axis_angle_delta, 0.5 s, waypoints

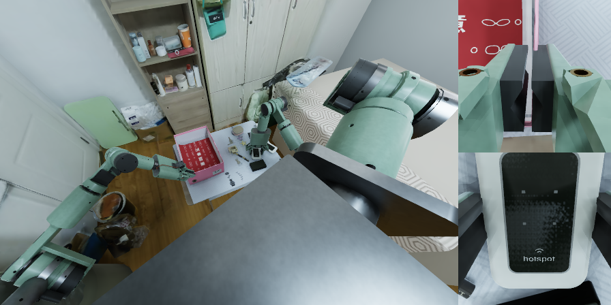R 420 -490 11, 0 0 -100, -62 -79 1, 55. L 483 -103 103, -14 -55 -82, -97 25 0, 3. Base. Head -38 55. Camera 95 -40 787, 45 -34 -82, -61 -79 0

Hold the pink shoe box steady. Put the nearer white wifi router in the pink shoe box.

right position: -0.2 0.0 1.0; rotation: -0.08 0.94 0.32 0.3; gripper: 5.0
left gripper: 0.0
base: 0.0 0.0 0.0
